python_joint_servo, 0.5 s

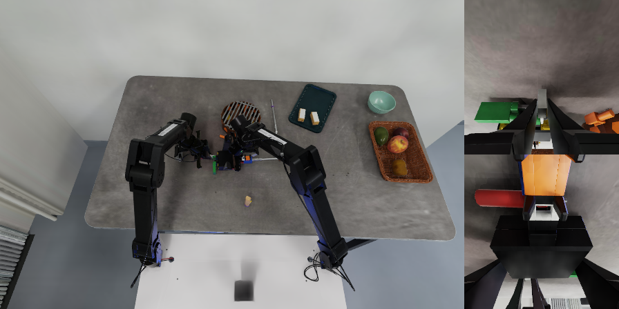R joints 34 135 110 -44 -28 125, 385 66 27, -3 51 -86, -100 -8 -1, 76. L joints -12 122 86 -43 30 -109, 402 128 22, 3 -50 -86, 100 7 -1, 10. Camera -126 47 979, 49 -1 -87, 1 -100 2
right.servo_j([0.600, 2.352, 1.915, -0.771, -0.484, 2.190])
right.gripper.move(0.076)
left.servo_j([-0.212, 2.135, 1.503, -0.754, 0.520, -1.901])
left.gripper.move(0.010)

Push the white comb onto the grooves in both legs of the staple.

right.servo_j([0.606, 2.360, 1.921, -0.775, -0.482, 2.174])
right.gripper.move(0.035)
left.servo_j([-0.209, 2.135, 1.500, -0.753, 0.521, -1.898])
left.gripper.move(0.023)
